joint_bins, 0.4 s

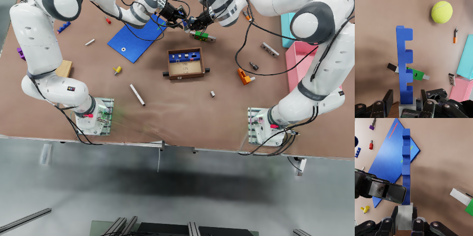R joints 20 31 21 -109 69 153 -39, 507 -13 120, 0 73 -68, 24 -66 -71, 20. L joints -6 39 -35 -105 -53 155 1, 534 7 126, 0 -73 -68, 25 -66 71, 44. Camera -246 9 1035, 22 1 -98, 6 -100 0

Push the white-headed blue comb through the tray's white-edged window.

128 128 128 128 129 128 127 1 142 105 125 110 122 117 126 115
